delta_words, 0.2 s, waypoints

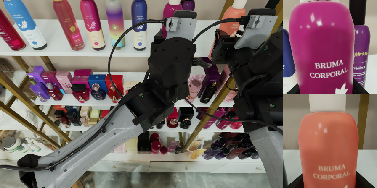R 238 212 385, 0 -9 100, 100 -1 -1, 45. L 76 207 372, 3 -13 99, 100 2 -3, 43. Camera 616, 0 78 62, 100 0 0

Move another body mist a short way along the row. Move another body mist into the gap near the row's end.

R left 1 up 14 near 9 tipaway 3 close 11 L left 10 up 8 near 2 ccw 1 close 11
